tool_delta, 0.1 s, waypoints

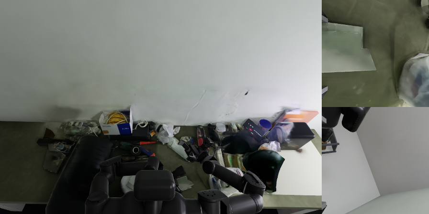R 138 852 439, -74 -66 -15, -35 18 92, 106. L 152 1167 340, 59 81 5, 29 -16 -94, 90. Camera 1206, 2 74 67, 100 -2 0

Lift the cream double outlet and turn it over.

R499500500500500500501 L511499452501501501509
